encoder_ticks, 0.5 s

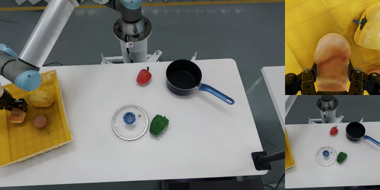R joints 86 -133 -68 -68 90 149, 747 -183 57, 0 0 -100, -47 88 0, 54. Camera 781 494 895, -39 -22 -90, -46 89 -1
3030,532,1271,1269,3070,3742,54

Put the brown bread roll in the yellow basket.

3030,517,1260,1295,3070,3742,72
